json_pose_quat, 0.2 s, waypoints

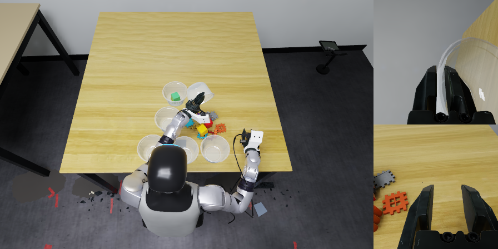R 330 -334 132, 96 -6 -27, -6 -100 -1, 30. L 459 -111 228, 82 -57 10, -5 -25 -97, 9. Camera -119 -49 1028, 46 1 -89, 4 -100 1
{"right": {"position": [0.330, -0.334, 0.132], "rotation": [0.014, 0.798, -0.027, 0.602], "gripper": 0.030}, "left": {"position": [0.459, -0.111, 0.228], "rotation": [0.265, -0.378, 0.553, -0.694], "gripper": 0.009}}

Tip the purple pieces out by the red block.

{"right": {"rotation": [0.014, 0.798, -0.028, 0.602]}, "left": {"position": [0.487, -0.088, 0.253], "rotation": [0.142, -0.514, 0.526, -0.663], "gripper": 0.004}}
